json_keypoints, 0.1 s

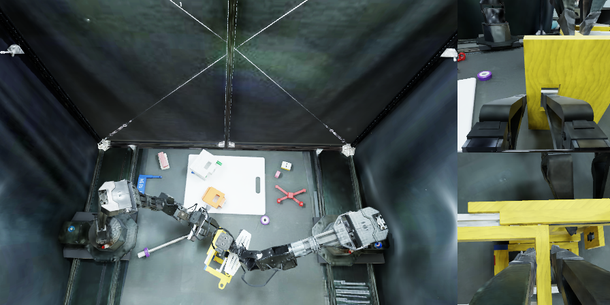R -50 9 146, 28 58 -77, 90 -43 1, 9. L 12 22 69, -39 -89 -25, -92 40 2, 18. Camera -177 10 1254, 42 -2 -91, 2 -100 3
{"right": {"points": [-83.8, -60.5, 238.5, -63.1, 15.0, 146.3, -37.0, 2.4, 146.5]}, "left": {"points": [58.5, 127.9, 99.8, -5.8, 29.3, 69.8, 29.0, 14.1, 69.2]}}

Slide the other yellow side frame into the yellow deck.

{"right": {"points": [-73.8, -63.7, 236.0, -48.2, 9.3, 143.8, -30.2, 0.5, 143.9]}, "left": {"points": [58.4, 127.8, 100.9, 1.8, 25.9, 70.5, 20.1, 17.8, 70.4]}}
